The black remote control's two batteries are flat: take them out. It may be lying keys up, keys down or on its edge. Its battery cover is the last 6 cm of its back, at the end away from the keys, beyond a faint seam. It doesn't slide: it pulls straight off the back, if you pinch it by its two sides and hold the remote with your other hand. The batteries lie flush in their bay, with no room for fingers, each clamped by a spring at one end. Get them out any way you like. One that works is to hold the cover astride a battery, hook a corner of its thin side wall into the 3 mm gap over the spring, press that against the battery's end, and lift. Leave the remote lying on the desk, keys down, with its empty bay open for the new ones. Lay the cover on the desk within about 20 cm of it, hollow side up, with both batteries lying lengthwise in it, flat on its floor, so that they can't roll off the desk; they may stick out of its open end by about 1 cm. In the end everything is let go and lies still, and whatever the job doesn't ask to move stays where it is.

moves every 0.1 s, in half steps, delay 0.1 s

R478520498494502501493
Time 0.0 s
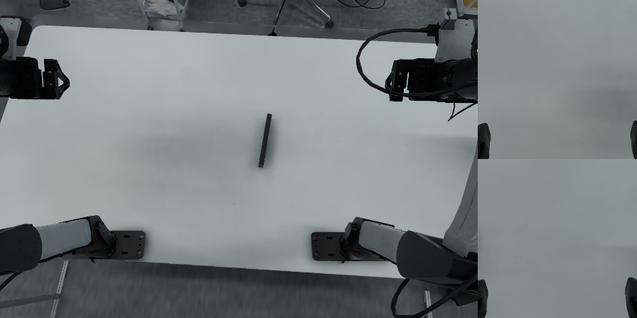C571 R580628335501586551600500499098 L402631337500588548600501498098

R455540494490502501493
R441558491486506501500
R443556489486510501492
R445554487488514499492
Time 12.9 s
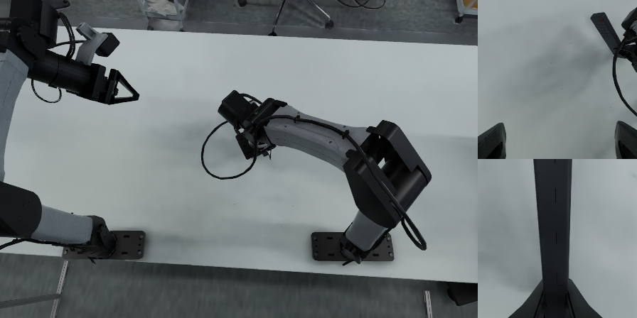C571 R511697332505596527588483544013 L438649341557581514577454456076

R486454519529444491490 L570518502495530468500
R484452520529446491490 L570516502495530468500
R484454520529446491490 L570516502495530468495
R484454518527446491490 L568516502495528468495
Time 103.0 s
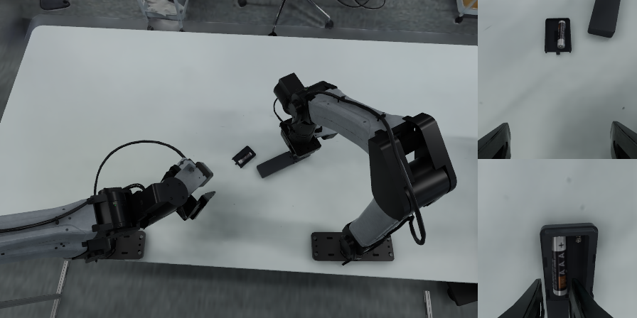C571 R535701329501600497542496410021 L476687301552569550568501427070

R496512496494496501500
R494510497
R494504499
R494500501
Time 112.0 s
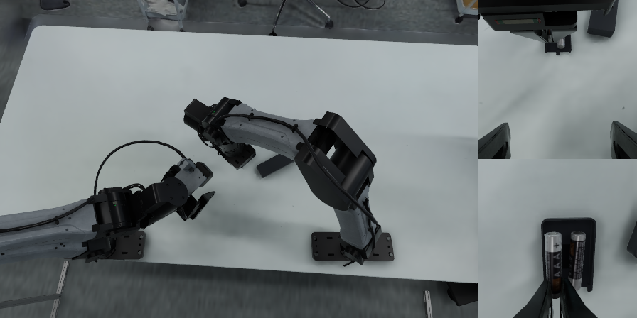C571 R496702325513599510568498427009 L476687301552569550568501427070

R497516494
R497510494
R499508494
R501506492496500500506
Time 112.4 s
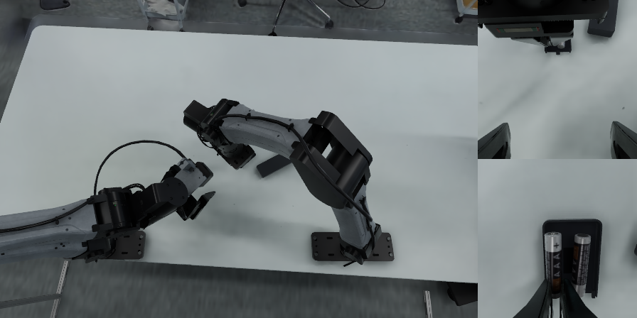C571 R496704325513599509568498427009 L476687301552569550568501427070

R501506492496500500506
R501506492
R501506492
R501506492
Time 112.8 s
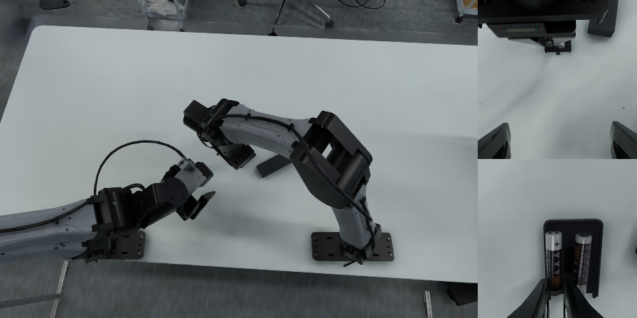C571 R496704325513599509568498427014 L476687301552569550568501427070

R501506492
R501500494
R504492496
R502478498500500502500
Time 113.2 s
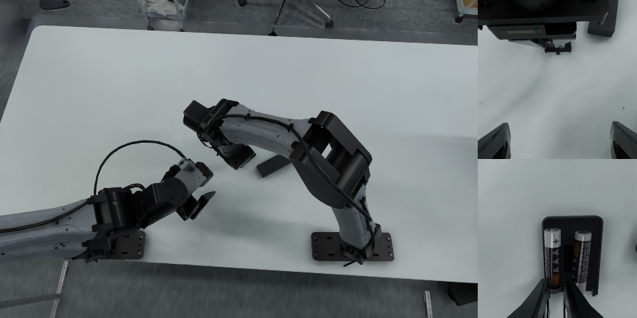C571 R496704325513599508568498427014 L476687301552569550568501427070

R500464498503498506500
R498432498504498504500
R494402499506498501500
R480374504511500507540
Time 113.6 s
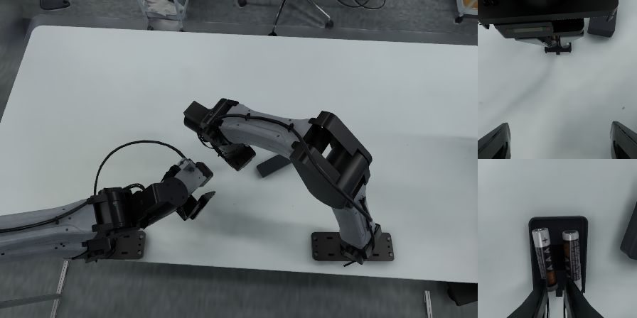C571 R497702323516599505568493427014 L476687301552569550568501427070

R472364507513500513540
R481398510513502511535
R487436511511502509517
R497462508509502505508
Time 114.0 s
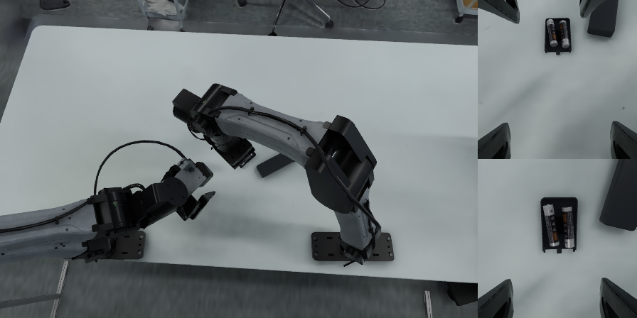C571 R494688322514599507568495427066 L476687301552569550568501427070

R501470506506500503500
R501470508509500505500
R501470508509500505500
R501472508509500505500
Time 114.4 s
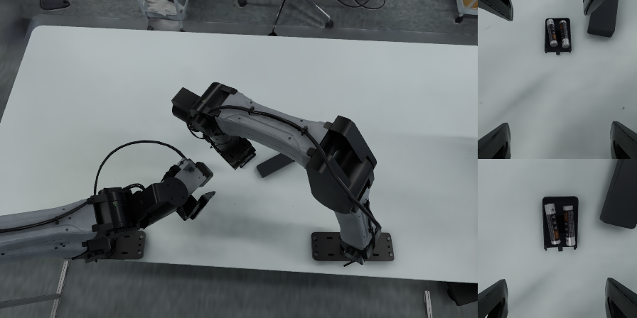C571 R494687323514599507568496427070 L476687301552569550568501427070

R501476506506500503500
R500486504
R500496502
R502500502
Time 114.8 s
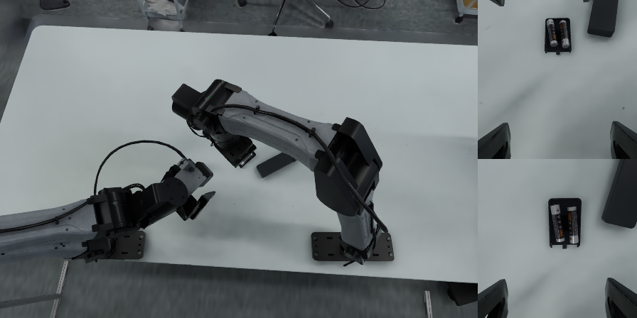C571 R494684323512599510568499427070 L476687301552569550568501427070

hold
hold
hold
hold
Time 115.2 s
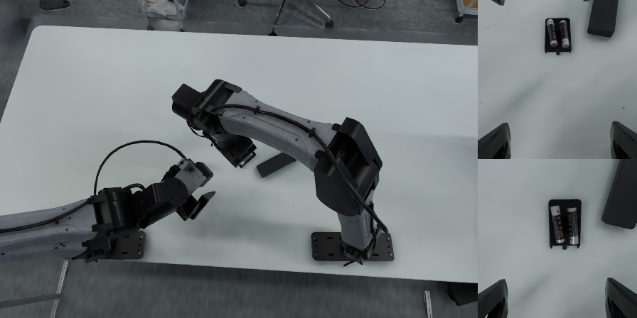C571 R494684323512599511568499427070 L476687301552569550568501427070

hold
hold
hold
hold
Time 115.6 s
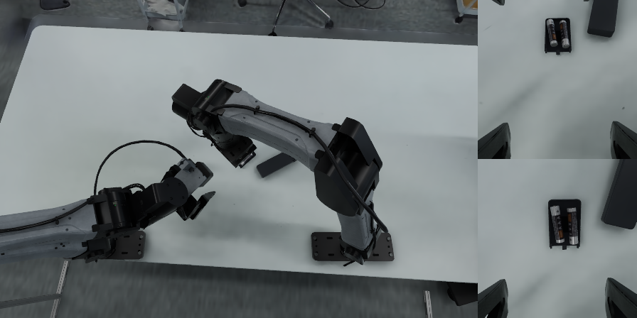C571 R494684323512599510568499427070 L476687301552569550568501427070

hold
hold
hold
hold
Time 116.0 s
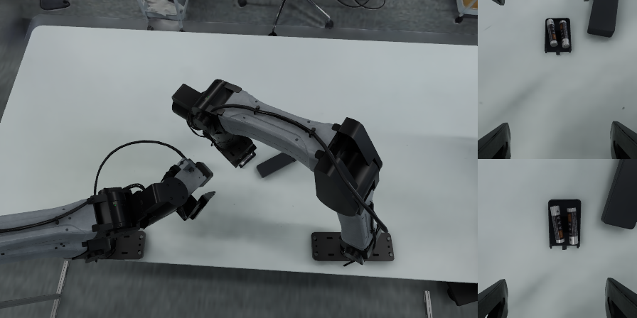C571 R494684323512599510568499427070 L476687301552569550568501427070

done
